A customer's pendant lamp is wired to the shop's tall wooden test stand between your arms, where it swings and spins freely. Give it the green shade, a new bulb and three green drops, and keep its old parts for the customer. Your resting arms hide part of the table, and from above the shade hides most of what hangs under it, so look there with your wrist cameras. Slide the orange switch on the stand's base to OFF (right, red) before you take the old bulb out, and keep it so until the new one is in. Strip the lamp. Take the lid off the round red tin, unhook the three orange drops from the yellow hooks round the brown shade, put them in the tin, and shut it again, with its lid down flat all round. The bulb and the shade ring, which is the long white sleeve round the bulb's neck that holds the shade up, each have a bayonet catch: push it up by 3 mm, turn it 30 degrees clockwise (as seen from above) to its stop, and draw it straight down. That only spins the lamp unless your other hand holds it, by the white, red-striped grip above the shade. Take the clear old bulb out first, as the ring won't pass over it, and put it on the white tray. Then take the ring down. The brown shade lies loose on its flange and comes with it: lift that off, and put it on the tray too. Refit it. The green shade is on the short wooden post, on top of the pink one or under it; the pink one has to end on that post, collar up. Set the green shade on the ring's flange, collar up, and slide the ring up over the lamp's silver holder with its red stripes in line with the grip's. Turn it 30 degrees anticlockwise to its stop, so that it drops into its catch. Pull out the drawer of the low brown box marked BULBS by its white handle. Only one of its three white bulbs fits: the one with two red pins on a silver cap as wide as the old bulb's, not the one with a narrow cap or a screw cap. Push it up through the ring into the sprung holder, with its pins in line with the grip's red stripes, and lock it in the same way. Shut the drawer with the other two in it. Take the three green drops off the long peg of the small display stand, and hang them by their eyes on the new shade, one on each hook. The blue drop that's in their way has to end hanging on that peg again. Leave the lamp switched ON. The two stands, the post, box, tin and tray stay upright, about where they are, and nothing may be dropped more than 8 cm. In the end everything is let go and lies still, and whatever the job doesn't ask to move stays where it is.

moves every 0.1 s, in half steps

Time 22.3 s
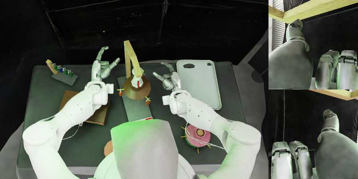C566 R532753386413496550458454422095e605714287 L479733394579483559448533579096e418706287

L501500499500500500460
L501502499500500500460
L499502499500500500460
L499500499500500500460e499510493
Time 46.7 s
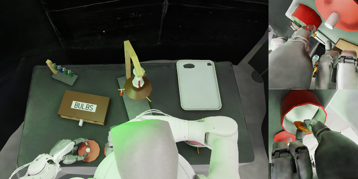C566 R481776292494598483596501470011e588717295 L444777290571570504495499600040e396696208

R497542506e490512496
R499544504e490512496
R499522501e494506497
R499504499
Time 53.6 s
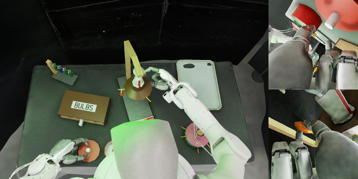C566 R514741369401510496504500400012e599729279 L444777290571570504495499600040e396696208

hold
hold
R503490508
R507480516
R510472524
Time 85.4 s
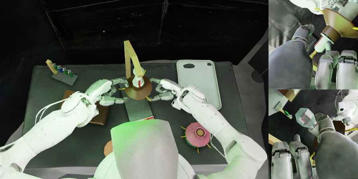C566 R519750353408534480521500402061e610722275 L494715341586552504497497600046e392691259

L520444556473466476500e513490541
L517458542473472482500e513488535
L514472528476480487500e510488530
L507486516484488493500e507492518
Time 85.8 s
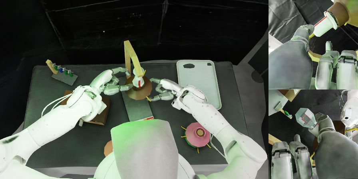C566 R519750353408534480521500402061e610722275 L497707349590542512479517596046e395689266

L503494506494496497500e503496506
hold
hold
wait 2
L521510504e511510517
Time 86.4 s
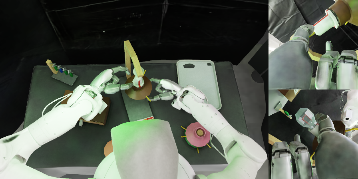C566 R519750353408534480521500402061e610722275 L498707350590542513478518596046e396689268

L558530510e530526546
L568532508e537528551
L537514503e520514525
L508502500
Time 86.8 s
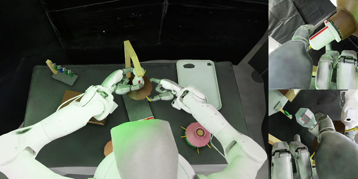C566 R519750353408534480521500402061e610722275 L508711351590542512479518596046e400692275

hold
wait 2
R479506496e490506504
R439514491e473518510
R431512488e469520512
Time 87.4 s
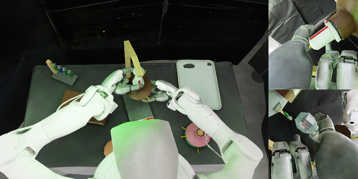C566 R511752352408534480521500402061e607724276 L508711351590542512478518596046e400692275

R463504492e483510506
R493502499
hold
hold
hold
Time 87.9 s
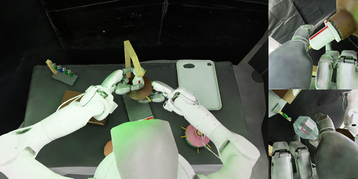C566 R508752352408534480521500402061e605725277 L508711351590542512478518596046e400692275

R500500500500500500465
R500500500500500500465
R500500500500500500488
R500500500500500500488
R500500500500500500488
R500496500
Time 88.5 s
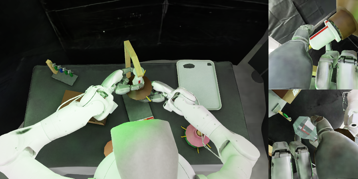C566 R508752352408534480521500402042e605725277 L508711351590542512478518596046e400692275

R500492500
R500494500
R500496500
R500496500
R499496501
R499494501
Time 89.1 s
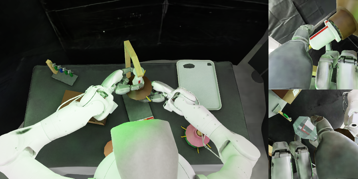C566 R508752352408534480521500402042e606725276 L508711351590542512478518596046e400692275

R500496500
hold
hold
hold
L500500500500500500472
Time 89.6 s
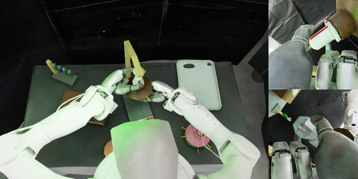C566 R508752352408534480521500402042e606725276 L508711351590542512478518596039e400692275

L500500500500500500472
L500500500500500500491
L501500499500500500494
L501500499500500500494
L501500499500500500494
L500500500500500500504
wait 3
R500500500500514500490
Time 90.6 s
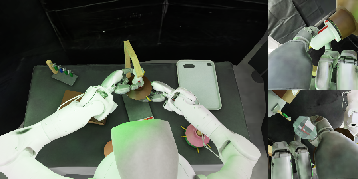C566 R508752352408534482519500402042e606725276 L508711351590542513478518596028e400692275

R500500500500528500490
R501502499500534500490
R501500499500536500490
R501500499500536500490
